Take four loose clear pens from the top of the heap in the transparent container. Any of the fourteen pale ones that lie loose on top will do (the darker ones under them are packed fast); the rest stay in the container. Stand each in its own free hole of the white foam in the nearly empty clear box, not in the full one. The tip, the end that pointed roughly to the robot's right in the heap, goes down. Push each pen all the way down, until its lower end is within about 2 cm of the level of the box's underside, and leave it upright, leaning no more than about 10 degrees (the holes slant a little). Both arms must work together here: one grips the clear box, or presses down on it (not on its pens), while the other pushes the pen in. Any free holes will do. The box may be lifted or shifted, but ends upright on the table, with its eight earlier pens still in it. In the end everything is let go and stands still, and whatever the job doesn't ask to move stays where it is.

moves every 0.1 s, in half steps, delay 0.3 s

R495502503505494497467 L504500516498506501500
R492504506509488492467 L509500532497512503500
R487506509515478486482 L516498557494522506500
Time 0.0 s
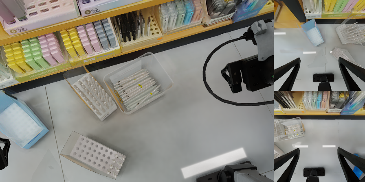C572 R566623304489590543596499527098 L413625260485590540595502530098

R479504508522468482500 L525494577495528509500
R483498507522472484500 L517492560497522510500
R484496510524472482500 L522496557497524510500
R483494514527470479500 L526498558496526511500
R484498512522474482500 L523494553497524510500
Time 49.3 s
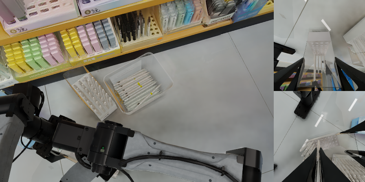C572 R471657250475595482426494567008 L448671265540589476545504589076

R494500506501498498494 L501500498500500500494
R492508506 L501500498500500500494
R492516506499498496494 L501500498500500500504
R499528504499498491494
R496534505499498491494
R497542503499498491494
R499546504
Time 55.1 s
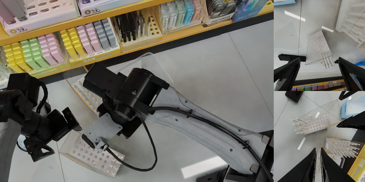C572 R486648277471595489429486569015 L448659268522596483581491558098

R563422528527496527500 L510490536523538507500
R565422533534496527500 L512490537525540508500
R567424535540498525500 L515490540524544510500
R553436525535498521500 L511492539522536509500
R551438524542500521500 L516490545524540510500
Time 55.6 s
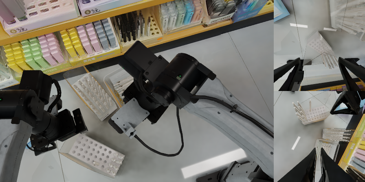C572 R498641287461592501432471568015 L452658270515598486592492538098

R550440528546500520500 L515490546524544510500
R555444532553504518500 L524488551526550512500
R555440538557506519500 L527488554526554512500
R548442536559508518500 L530492559526554512500
R541444536561510519500 L531496564523556513500
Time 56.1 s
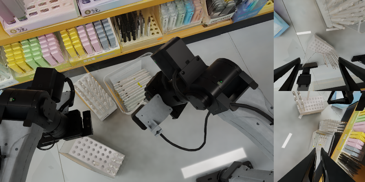C572 R510639292456588518435456562015 L456656272506600493599495513098

R536444534561512519500 L533500569521556515500
R534442533561514521500 L538502574520556517500
R531440535563516521500 L541506577520554517500
R527438533562518523500 L545504579520554517500
R526436531561520525500 L550506582522554517500
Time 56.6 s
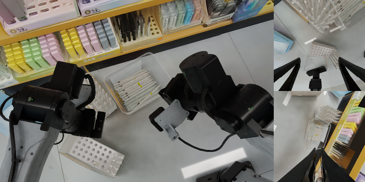C572 R519639297455578543440438550015 L464652278498600504598503479098

R525432528561520527500 L555506586522554517500
R522430523562522531500 L562510590522554517500
R518428518561520533500 L567514594520554517500
R510424514549516532500 L551516578517540514500
R510420514544516532500 L552522577515536513500
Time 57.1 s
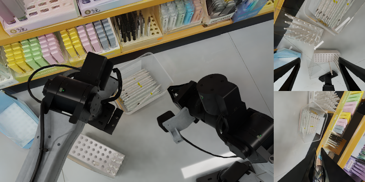C572 R525641300456561566448423537015 L475651287491598515585516450098

R511420512543516536500 L556524578515534513500
R513430504539516535500 L560524579515534511500
R515430498539516537500 L566536577514534510500
R515424498538516539500 L566544577513532512500
R518426497538516539500 L567546581515530511500
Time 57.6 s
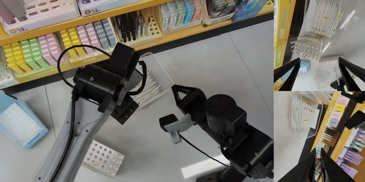C572 R528642300457544579457413525015 L486652297488596525569526433098

R515426500533514535500 L556542569514524509500
R513426500529512534500 L546542560510520507500
R513426498527512533500 L541538557511516505500
R514430494525510533500 L540538554511514504500
R514432494524510532500 L537544545507512504500
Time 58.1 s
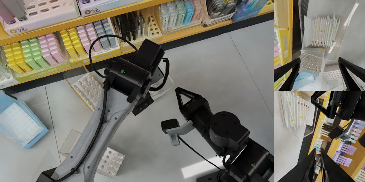C572 R530642300459530586466407516015 L496658305486594531555533424098

R514432496522508532500 L533540542508512502500
R510432495520508529500 L531534543508510502500
R510434495521506527500 L526532537508508502500
R510434495519506527500 L528532538508508502500
R512436495519506527500 L524536532506508502500
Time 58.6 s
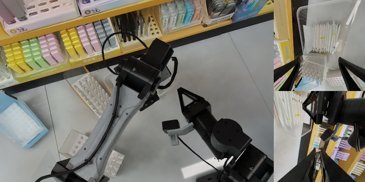C572 R532642299460523589473405512015 L500661309486593534550537421098

R510436495519506527500 L525536533506508502500
R508436494517504526500 L522532532504506501500
R508436494516504524500 L520530531504504499500
R508436494516502524500 L515530526
R508436494514502521500 L510530516
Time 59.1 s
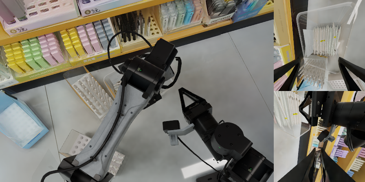C572 R532642299461519590475404510015 L503663312486592537547539421098

R506444495513502519500 L510528516
R502464499507502512500 L510528516
R500476500504500507500 L510528516
R500486500 L508522515
R500488500 L507510512
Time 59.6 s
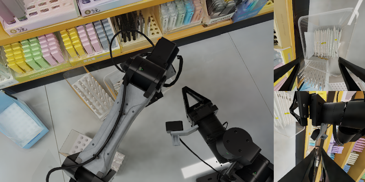C572 R533635298461509592485401504015 L504663313486592537547539421098

R500492500 L504500507
R500496500
hold
hold
hold
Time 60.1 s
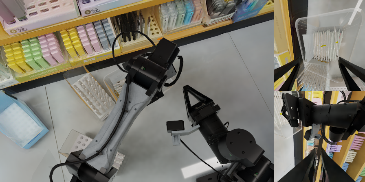C572 R533633298461508592487401503015 L505666315487591538546540421098

hold
hold
hold
hold
hold
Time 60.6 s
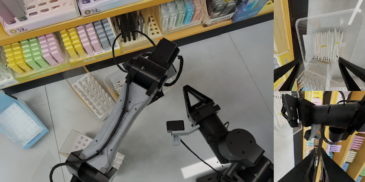C572 R533633298461508592487401503015 L505667315487592538546540420098

hold
hold
R500502500501502498540 L500504494496500499460
R500502500501502498540 L503508490491500495460
R500500500501502498533 L507522485484498491460
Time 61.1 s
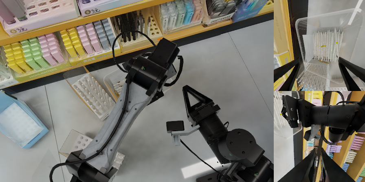C572 R533633298460508591487401503015 L505667315487592538546540420098

R502500501500502500512 L510534480477498487460
R502500501500502500506 L509554478473498485462
L508560475473498485481
L501556482477496487500
L502528494490494486500
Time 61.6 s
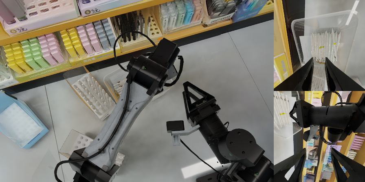C572 R533633298461508592487401503065 L507670313490594532546533417016

L507498511501494484500
L509490513505494485500
L506484514506494487500
L503486511505494489500
L503484511505494489500
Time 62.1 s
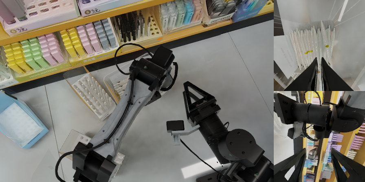C572 R534633298461508592486401503065 L507683309491598519546521414012

L501486511505494489500
L500482513505494489500
L500480513505494489500
L500480513505494489500
L501480511505496489500
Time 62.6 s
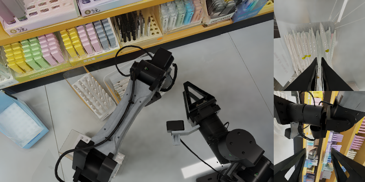C572 R534633298461508592486401503065 L507687310492598519547521414012

L500480508505496491500
L501478509503496490500
L500478508503496490500
L500480508502496492500
L500480508504496495500
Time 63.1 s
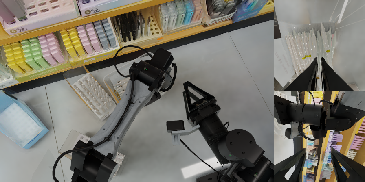C572 R534633298461508592486401503065 L507686310493598520547521414012

L503480505
L503482503
L502488499
L501494496
L499496496
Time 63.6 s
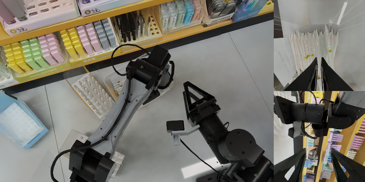C572 R534633298461508592486401503065 L507685312496598521550520416012

L499496496
L499498496
L501498496
hold
hold
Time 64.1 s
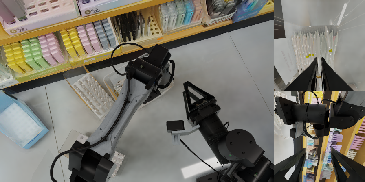C572 R534633298461508592486401503065 L507684312496598521550520416012

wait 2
L499506502
L501512502
L501518502
L501526502
L501530502
L501526502
L501520504
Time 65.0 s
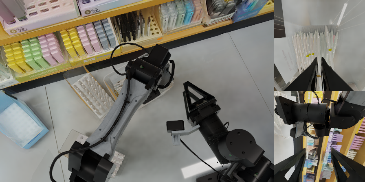C572 R534633298461508592487401503065 L507684311496598521550520416012

L501516504
L501512502
L501512502
L499512502
L499512502
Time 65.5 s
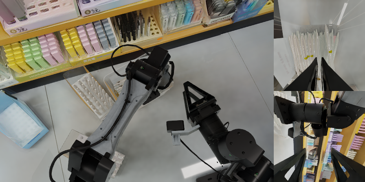C572 R534633298461508592487401503065 L507686312496598521550520416012

L500512500
L500508500
L498506499
L498506499
L501504498
L501504498
